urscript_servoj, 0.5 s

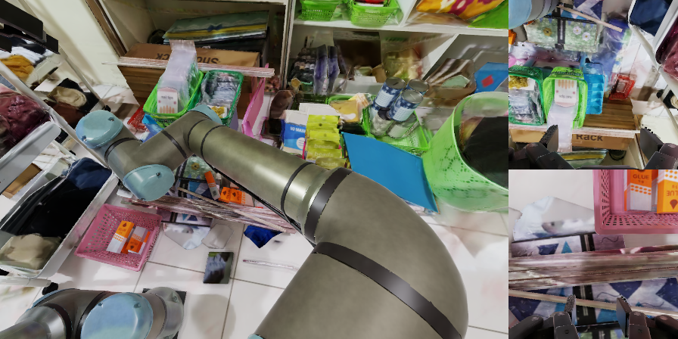R joints 141 -60 77 -112 -94 62, 351 321 159, 9 2 -100, 17 98 4, 46. L joints 91 -110 87 -101 -91 1, 440 441 551, 55 0 -84, -1 100 0, 87. Camera 77 0 750, 51 6 -86, 7 -100 -3
servoj([2.4679, -1.0393, 1.3366, -1.9484, -1.6393, 1.0803]) # right
rq_move(121) # right
servoj([1.5879, -1.9280, 1.5228, -1.7541, -1.5899, 0.0217]) # left
rq_move(1) # left

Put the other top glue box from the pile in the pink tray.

servoj([2.1074, -1.3135, 1.7328, -2.1380, -1.5921, 0.7699]) # right
rq_move(120) # right
